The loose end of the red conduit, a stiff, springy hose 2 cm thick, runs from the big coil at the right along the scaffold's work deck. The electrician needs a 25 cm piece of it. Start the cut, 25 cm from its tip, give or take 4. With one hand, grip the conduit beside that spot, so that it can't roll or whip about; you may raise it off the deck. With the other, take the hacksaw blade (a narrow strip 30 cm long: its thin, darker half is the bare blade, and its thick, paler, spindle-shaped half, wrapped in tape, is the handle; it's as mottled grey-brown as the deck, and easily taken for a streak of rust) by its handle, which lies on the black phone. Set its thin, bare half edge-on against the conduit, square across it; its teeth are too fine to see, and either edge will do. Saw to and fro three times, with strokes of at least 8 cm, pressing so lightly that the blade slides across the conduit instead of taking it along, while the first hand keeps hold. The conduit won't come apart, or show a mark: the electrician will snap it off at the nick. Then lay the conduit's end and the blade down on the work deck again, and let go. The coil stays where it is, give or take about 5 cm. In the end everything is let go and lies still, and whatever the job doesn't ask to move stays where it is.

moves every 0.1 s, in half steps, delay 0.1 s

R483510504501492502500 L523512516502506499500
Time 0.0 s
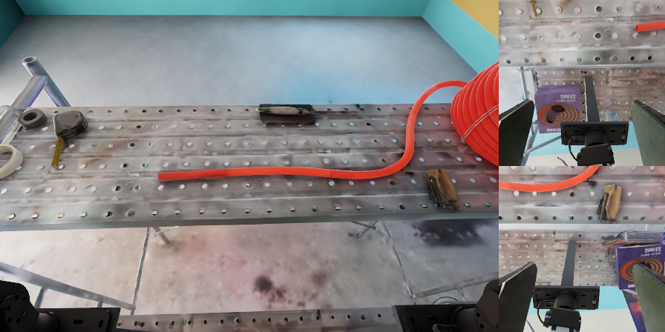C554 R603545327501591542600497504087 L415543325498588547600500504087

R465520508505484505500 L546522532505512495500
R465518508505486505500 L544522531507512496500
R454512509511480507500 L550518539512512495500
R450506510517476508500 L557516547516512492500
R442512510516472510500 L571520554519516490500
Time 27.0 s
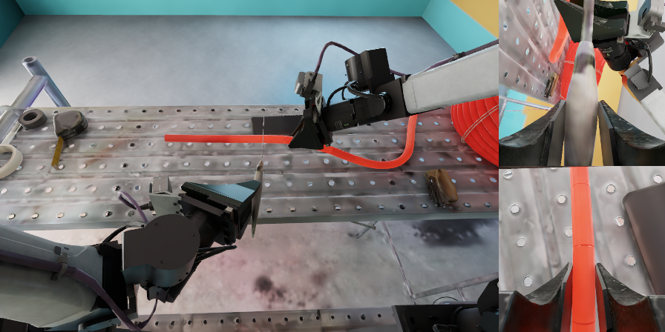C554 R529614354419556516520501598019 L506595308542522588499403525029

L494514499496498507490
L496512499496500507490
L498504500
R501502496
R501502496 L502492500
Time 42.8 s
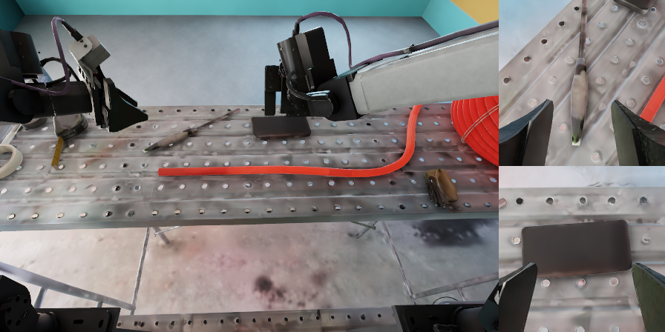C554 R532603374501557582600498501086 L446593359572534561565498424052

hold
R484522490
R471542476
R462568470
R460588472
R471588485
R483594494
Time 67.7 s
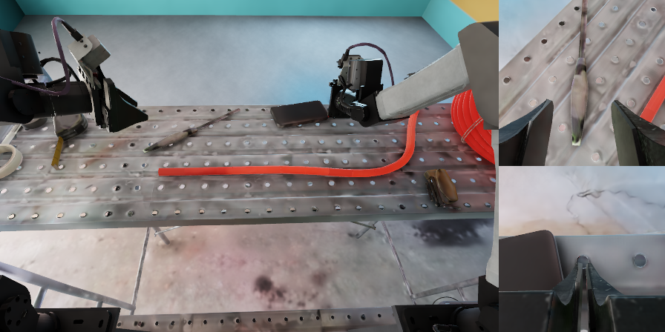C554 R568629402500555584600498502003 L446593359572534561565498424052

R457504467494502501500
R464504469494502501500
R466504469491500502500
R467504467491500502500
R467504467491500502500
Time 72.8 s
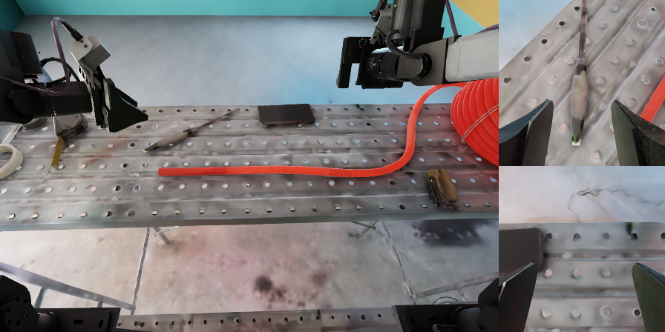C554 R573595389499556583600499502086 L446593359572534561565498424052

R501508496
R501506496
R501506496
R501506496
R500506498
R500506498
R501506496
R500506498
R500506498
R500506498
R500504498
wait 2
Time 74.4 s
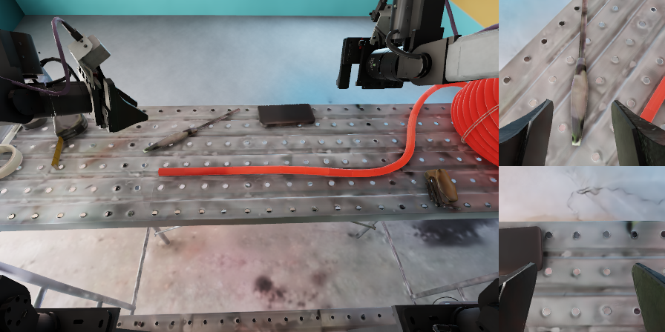C554 R573596388499557582600499502086 L446593359572534561565498424052

done
